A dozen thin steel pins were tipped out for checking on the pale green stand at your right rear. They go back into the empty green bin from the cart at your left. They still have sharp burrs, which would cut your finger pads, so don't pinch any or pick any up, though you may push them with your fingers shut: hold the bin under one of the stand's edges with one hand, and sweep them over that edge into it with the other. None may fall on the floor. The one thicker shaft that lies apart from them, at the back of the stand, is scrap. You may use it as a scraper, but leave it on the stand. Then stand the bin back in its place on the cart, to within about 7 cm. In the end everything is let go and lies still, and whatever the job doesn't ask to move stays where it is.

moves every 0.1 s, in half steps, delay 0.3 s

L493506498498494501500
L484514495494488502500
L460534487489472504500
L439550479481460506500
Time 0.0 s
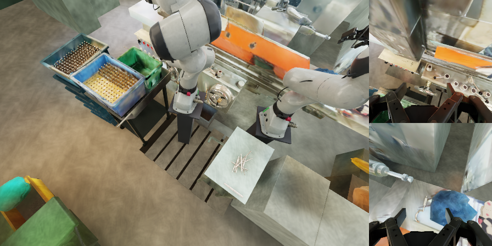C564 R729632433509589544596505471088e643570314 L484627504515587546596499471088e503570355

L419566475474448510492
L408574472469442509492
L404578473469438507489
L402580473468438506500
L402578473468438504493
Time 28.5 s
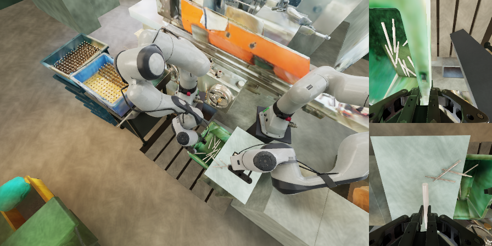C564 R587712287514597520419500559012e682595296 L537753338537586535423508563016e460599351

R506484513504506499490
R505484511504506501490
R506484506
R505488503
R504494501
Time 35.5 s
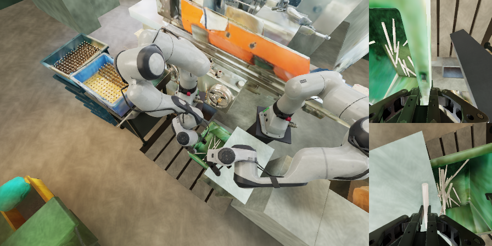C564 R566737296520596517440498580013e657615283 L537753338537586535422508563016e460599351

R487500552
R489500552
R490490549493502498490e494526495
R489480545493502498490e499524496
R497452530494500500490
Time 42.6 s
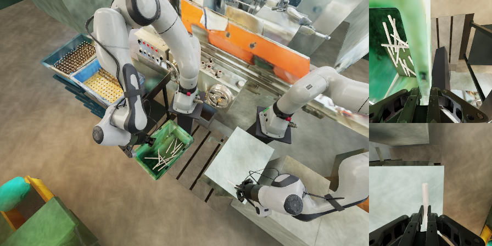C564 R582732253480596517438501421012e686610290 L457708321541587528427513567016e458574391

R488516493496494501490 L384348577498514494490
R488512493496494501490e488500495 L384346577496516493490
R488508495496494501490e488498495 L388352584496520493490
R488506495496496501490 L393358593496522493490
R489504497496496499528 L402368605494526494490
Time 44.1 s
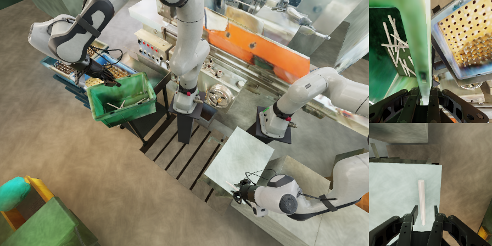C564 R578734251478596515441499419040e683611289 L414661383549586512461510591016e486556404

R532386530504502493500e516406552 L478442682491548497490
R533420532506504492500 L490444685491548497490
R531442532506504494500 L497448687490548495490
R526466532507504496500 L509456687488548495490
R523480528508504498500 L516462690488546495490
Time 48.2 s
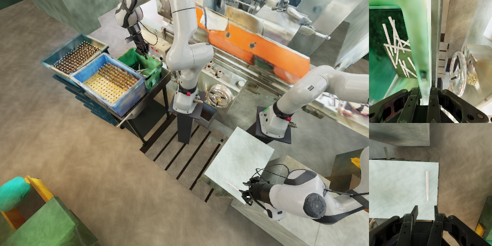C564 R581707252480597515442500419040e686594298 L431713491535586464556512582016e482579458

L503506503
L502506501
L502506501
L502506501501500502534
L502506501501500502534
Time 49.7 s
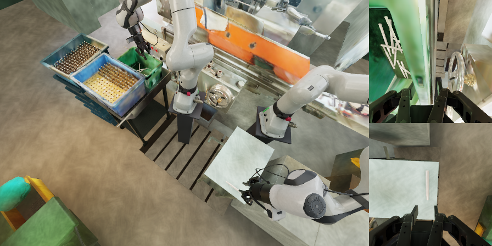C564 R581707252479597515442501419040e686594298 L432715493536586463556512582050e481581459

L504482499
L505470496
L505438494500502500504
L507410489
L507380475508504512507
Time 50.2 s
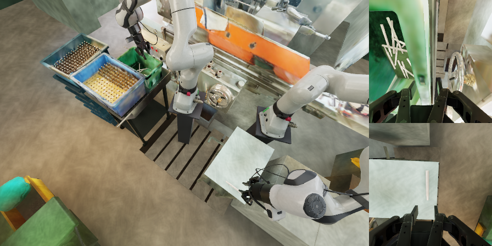C564 R581707252479597515442501419040e686594298 L431713493536586464556511582050e482580458

L509360460518506524500
L514350443529506535500
L525346432539506540500
L533364431540506536500
L537384436539508532500
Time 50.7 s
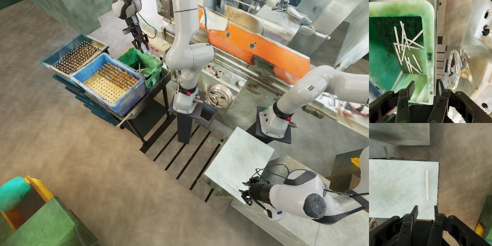C564 R581707252479597515442501419040e686594298 L429697493529590468557510582057e487571448

L533418452530506524500
L524446468520504519500
L513474481510502514500
L499490490503502510500
L491500497499500509500
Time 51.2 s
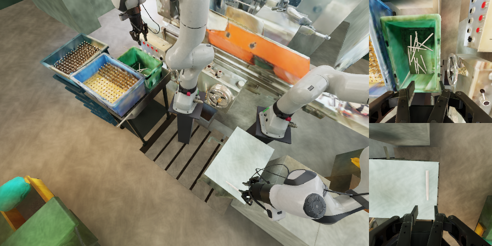C564 R581707252479597515442501419040e686594298 L432674484510599490559502581057e498554413

L487500498496500507500
L485500498496500507500
L485498498496500507500
L487498500495500506500
L492498500
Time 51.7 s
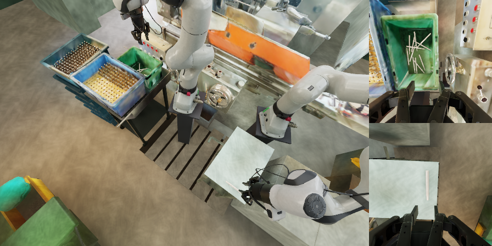C564 R581707252479597515442501419040e686594298 L434672482508599494559500580057e500553403

L494498502
L496498501
L496500501
L496500501
L494500502
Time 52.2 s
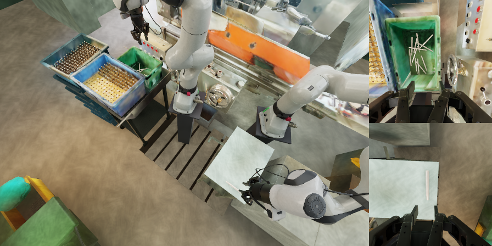C564 R581707252479597515442501419040e686594298 L433672482506600493559503580057e500553403

L496500501
hold
hold
hold
hold
hold
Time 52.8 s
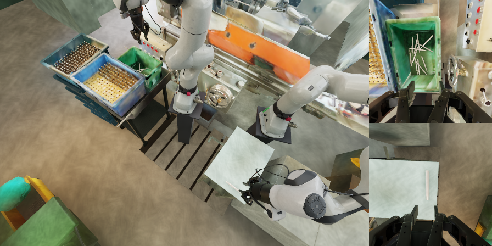C564 R581707252479597515442500419040e686594298 L433672482505600492559503580057e500553404

hold
hold
hold
hold
hold
hold
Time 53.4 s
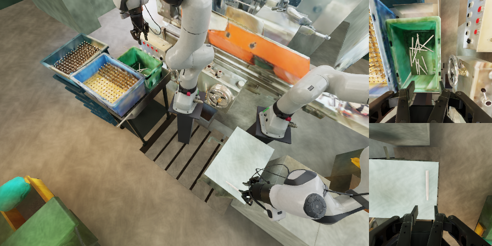C564 R581707252479597515442500419040e686594298 L433672482505600492559504580057e500553405

hold
hold
hold
hold
hold
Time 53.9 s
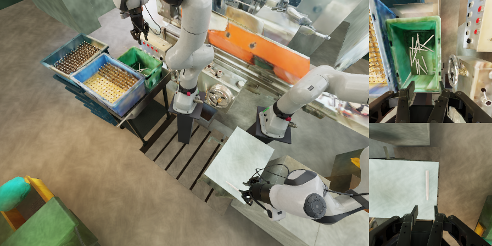C564 R581707252479597515442500419040e686594298 L433672482505600492559504580057e500553405

hold
hold
hold
hold
hold
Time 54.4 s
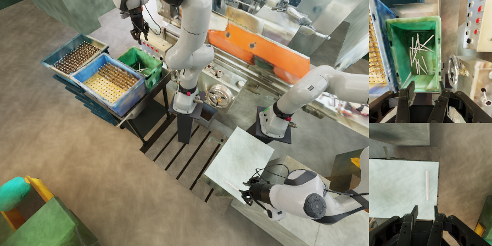C564 R581707252479597515442500419040e686594298 L433672482505600492559504580057e500553405

done
